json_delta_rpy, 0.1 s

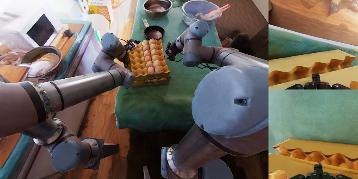R 658 -144 136, 32 30 -90, -91 -16 -38, 1. L 594 117 131, 41 -15 -90, 90 22 37, 0. Camera 76 -4 740, 44 9 -89, 10 -99 -5

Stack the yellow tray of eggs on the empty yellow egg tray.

{"right": {"position": {"x": 0.0, "y": 0.1, "z": -0.5}, "grip": 0.00}, "left": {"position": {"x": -0.1, "y": 0.1, "z": -1.1}}}
